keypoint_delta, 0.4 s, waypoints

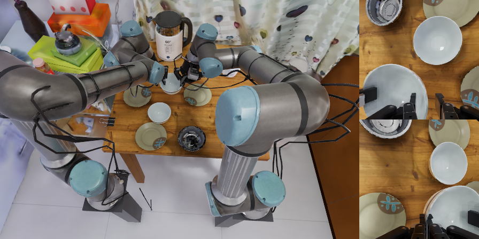R 20 824 686, -28 96 2, -96 -28 5, 4. L -86 824 693, 29 96 -2, -95 29 5, 33. Camera 981, 1 86 51, 100 -1 0

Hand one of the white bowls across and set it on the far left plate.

R500500500496499500505502499 L500500500531491498468510502
